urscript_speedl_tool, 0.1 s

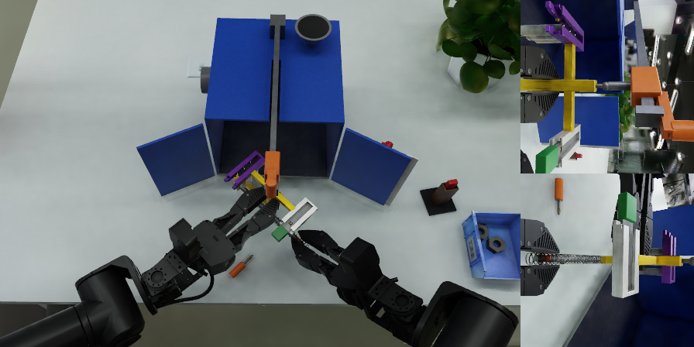R 68 810 272, -59 52 62, 72 -2 70, 15. L 10 734 333, 72 7 69, 70 2 -72, 14. Camera 871, -1 89 46, 100 1 0

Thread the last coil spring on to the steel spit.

speedl(in_tool([0.012, -0.003, 0.028, 0.00, 0.00, 0.00]), a=5) # right
rq_move(255) # right
speedl(in_tool([0.000, 0.000, 0.000, 0.00, 0.00, 0.00]), a=5) # left
rq_move(255) # left
